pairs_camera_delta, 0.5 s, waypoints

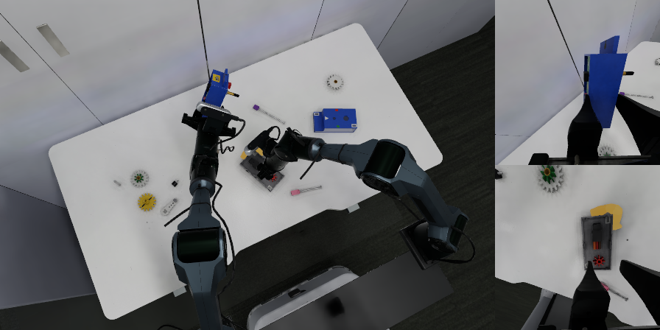R 68 8 1183, -17 26 95, 69 -66 30, 51. L -100 -159 1066, 2 -75 66, 93 25 26, 46. Camera 1229, 2 -26 -96

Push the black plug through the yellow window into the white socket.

R: position x=-14 y=-1 z=+20 rotation rx=+4.4 ry=+1.6 rz=-2.2 grip=+1 | L: position x=+4 y=-6 z=-8 rotation rx=+1.4 ry=+0.1 rz=+0.7 grip=-15
